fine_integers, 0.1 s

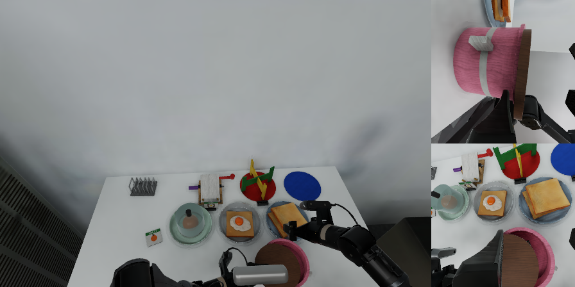R 210 -204 249, 54 24 -81, 6 -97 -25, 86. L 116 -79 139, 29 -92 -26, 8 -25 97, 74. Camera -101 59 959, 70 -2 -71, -5 -100 -2
20987,-20411,24915,-27632,253,-8244,8612,11583,-7920,13863,18194,2796,2084,7407

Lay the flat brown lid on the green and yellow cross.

20969,-20454,24901,-27657,253,-8235,8710,11843,-8057,13825,18184,2916,2174,3201
